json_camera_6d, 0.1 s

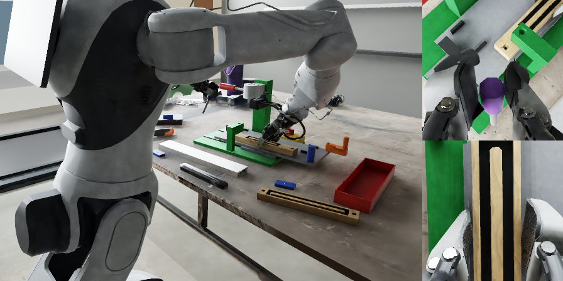R 182 2 1088, -49 57 66, 64 -28 72, 41. L 11 -168 1117, 82 51 28, 9 36 -93, 19. Camera 445, 0 -93 -36
{"right": {"position": [0.182, 0.002, 1.088], "rotation": [-0.592, -0.773, 0.229, 0.639, -0.277, 0.718], "gripper": 0.041}, "left": {"position": [0.011, -0.168, 1.117], "rotation": [0.572, -0.782, -0.249, 0.089, 0.360, -0.929], "gripper": 0.019}}

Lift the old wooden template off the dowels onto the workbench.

{"right": {"position": [0.181, -0.009, 1.084], "rotation": [-0.582, -0.783, 0.219, 0.640, -0.275, 0.718], "gripper": 0.000}, "left": {"position": [0.011, -0.168, 1.116], "rotation": [0.571, -0.782, -0.249, 0.088, 0.360, -0.929], "gripper": 0.014}}
